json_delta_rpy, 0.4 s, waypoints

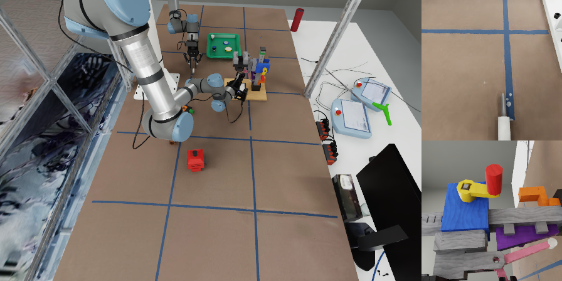R 550 -17 147, 47 88 -1, -2 0 -100, 8. L 212 197 29, 2 -50 -86, -100 -1 -1, 34. Camera 410 -1103 1005, -3 57 -82, 100 6 1

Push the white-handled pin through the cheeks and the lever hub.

{"right": {"position": {"x": -0.1, "y": -0.1, "z": -0.3}, "rotation": {"roll": -0.1, "pitch": 0.0, "yaw": 0.0}, "grip": 0.00}, "left": {"position": {"x": 0.9, "y": -6.5, "z": -11.4}, "rotation": {"roll": 0.0, "pitch": 0.0, "yaw": 0.1}}}
